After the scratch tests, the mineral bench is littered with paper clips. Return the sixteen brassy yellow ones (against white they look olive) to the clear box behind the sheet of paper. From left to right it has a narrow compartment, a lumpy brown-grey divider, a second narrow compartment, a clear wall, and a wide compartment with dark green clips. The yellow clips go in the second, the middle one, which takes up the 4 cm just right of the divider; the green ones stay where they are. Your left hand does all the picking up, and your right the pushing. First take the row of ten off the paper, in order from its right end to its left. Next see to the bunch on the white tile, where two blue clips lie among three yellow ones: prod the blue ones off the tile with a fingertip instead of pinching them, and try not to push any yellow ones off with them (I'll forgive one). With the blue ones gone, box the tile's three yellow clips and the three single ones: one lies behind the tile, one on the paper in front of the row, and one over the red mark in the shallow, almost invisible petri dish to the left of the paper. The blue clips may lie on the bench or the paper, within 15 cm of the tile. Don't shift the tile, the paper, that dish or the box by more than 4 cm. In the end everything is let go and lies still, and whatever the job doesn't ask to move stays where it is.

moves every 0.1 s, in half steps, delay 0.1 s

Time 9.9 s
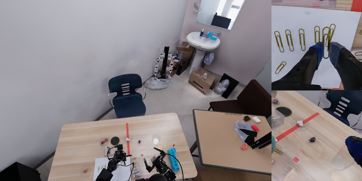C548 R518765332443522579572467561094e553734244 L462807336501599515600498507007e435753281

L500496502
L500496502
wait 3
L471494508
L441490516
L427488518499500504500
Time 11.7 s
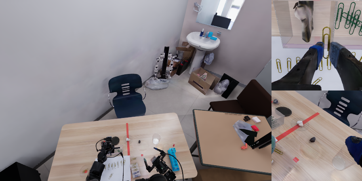C548 R518765332443522579572467561094e553734244 L439803350501599514600498504007e426747289

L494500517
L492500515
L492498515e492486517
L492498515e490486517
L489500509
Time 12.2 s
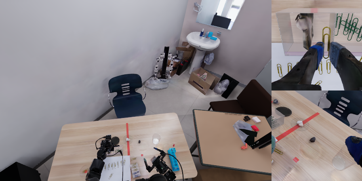C548 R518765332443522579572467561094e553734244 L438803354503599515600496504007e426746292

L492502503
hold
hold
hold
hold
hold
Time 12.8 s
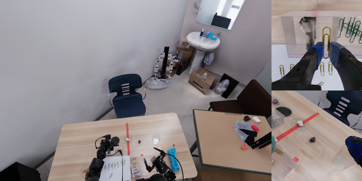C548 R518765332443522579572467561094e553734244 L437803354502599515600497504007e425745293

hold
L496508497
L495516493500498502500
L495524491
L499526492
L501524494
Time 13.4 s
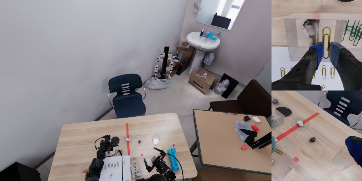C548 R518765332443522579572467561094e553734244 L435805354500599516600499506007e426745293

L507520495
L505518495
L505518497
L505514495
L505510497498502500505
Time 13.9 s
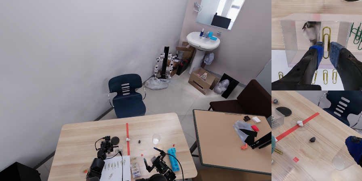C548 R518765332443522579572467561094e553734244 L435810354500599515600499506007e427745294

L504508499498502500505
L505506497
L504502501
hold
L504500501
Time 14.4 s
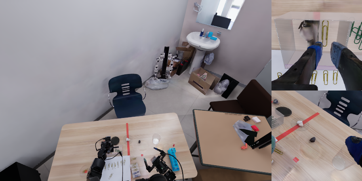C548 R518765332443522579572467561094e553734244 L435811353500599514600499506011e427745294

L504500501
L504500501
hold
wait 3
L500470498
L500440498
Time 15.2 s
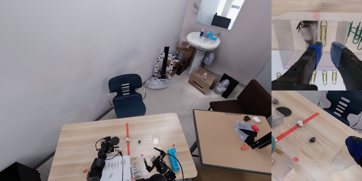C548 R518765332443522579572467561094e553734244 L436810353501599513600498505011e427746293

L524454487504504499506
L547482468502508498506
L552500459496508497500
L554504461498508498500
L558506462500508498500
